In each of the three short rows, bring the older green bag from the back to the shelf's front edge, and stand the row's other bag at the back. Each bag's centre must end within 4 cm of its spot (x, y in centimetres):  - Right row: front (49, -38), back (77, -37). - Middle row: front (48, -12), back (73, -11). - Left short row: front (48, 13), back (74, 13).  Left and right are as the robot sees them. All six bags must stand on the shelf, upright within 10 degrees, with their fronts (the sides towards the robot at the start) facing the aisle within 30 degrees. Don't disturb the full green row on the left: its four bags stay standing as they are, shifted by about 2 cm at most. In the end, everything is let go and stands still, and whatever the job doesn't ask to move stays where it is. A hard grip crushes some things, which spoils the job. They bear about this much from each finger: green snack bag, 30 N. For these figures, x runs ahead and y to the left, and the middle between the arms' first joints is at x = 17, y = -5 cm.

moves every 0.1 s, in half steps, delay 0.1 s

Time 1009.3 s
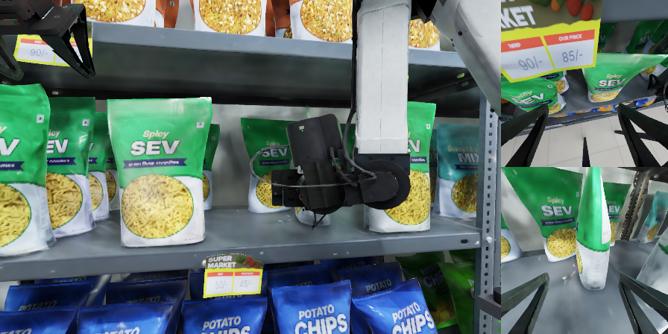C502 R529520375513507599599498487098 L432477330500555583600502499097

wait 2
R509502507500508500500
R513504518502514500500
R522506540504522499500
R524506556504526501500
R520500566506522503500
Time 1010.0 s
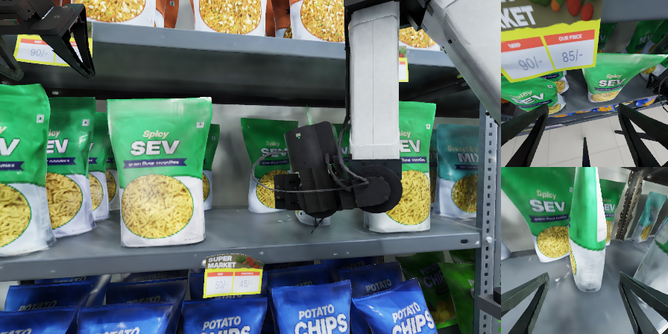C502 R532523379521507598598495479098 L432477330500555583600502499097

R516496567507514505500
R510500562506504503500
R503502557506498503500
R494500552507492505500
R486498548507490505500
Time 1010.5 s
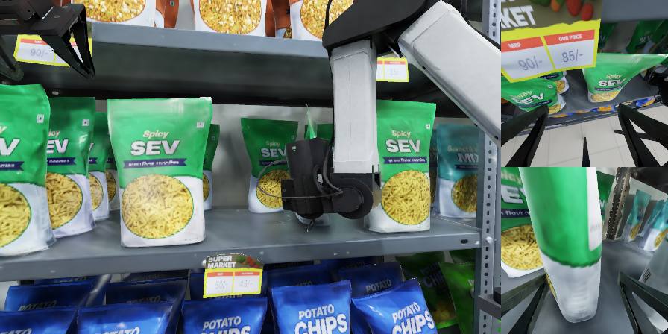C502 R539526390533506594594494467098 L432477330500555583600502499097

R486494534507490505500
R484488522505490505500
R482486513505490505500
R480486509505492505500
R482486509505492505500
